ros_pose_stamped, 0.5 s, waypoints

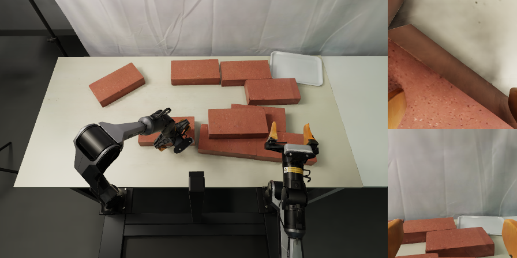R 180 -316 257, 99 -11 9, -11 -99 -3, 100. L 244 81 47, 18 -9 -98, -59 79 -18, 100. Camera -177 -5 952, 46 1 -89, -1 -100 -1
right_pose: {position: {x: 0.1798, y: -0.3159, z: 0.2569}, orientation: {x: 0.672, y: -0.048, z: 0.738, w: 0.031}}
right_gripper: {position: 0.0998}
left_pose: {position: {x: 0.2441, y: 0.0807, z: 0.0472}, orientation: {x: -0.317, y: 0.943, z: -0.070, w: 0.072}}
left_gripper: {position: 0.0998}

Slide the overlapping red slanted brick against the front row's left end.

right_pose: {position: {x: 0.1798, y: -0.3159, z: 0.2570}, orientation: {x: 0.672, y: -0.048, z: 0.738, w: 0.031}}
left_pose: {position: {x: 0.2173, y: 0.0966, z: 0.0316}, orientation: {x: -0.263, y: 0.961, z: -0.054, w: 0.059}}
